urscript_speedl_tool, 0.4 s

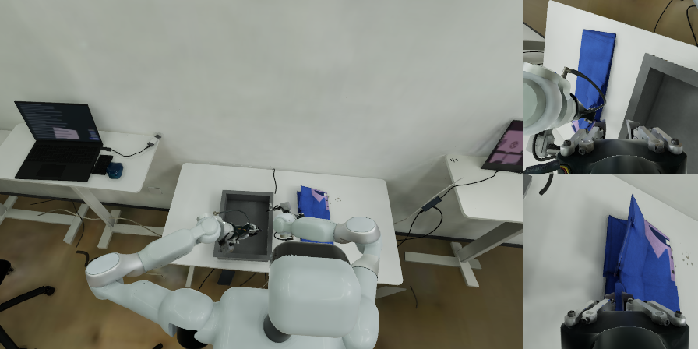R 236 1405 679, 37 78 51, 90 -43 1, 11. L 14 1251 528, 65 71 28, -68 70 -19, 30. Camera 1452, 2 83 56, 100 -2 0

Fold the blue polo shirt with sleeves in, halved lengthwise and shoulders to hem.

speedl(in_tool([-0.003, -0.010, 0.009, -0.02, 0.00, 0.00]), a=5) # right
rq_move(169) # right
speedl(in_tool([0.000, 0.000, 0.000, 0.00, 0.00, 0.00]), a=5) # left
rq_move(169) # left
